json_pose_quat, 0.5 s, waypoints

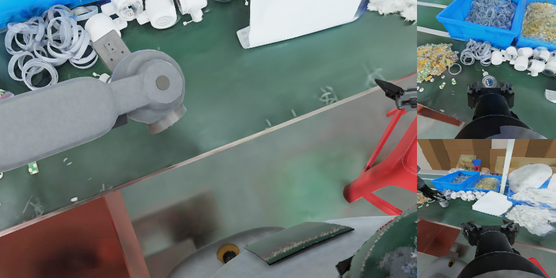R 292 -351 169, 77 20 -60, 23 -97 -2, 102. L 475 102 71, 45 13 -88, 27 -96 0, 76. Camera 86 80 949, 25 -10 -96, -38 -93 0
{"right": {"position": [0.292, -0.351, 0.169], "rotation": [0.060, -0.889, -0.102, -0.442], "gripper": 0.102}, "left": {"position": [0.475, 0.102, 0.071], "rotation": [0.033, -0.961, -0.133, -0.241], "gripper": 0.076}}

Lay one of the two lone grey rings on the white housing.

{"left": {"position": [0.450, 0.094, 0.135], "rotation": [0.034, -0.960, -0.131, -0.245], "gripper": 0.077}}
